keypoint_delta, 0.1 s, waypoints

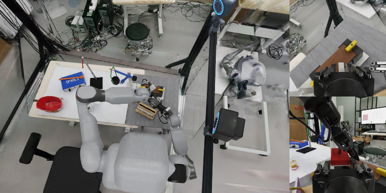R 56 1152 445, -63 18 76, 77 3 63, 52. L 80 1148 498, 29 83 47, 62 21 -76, 27. Camera 1294, 1 93 36, 100 -1 0

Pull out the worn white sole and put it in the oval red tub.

R500501500532500526468497474 L499500500485494521518505480
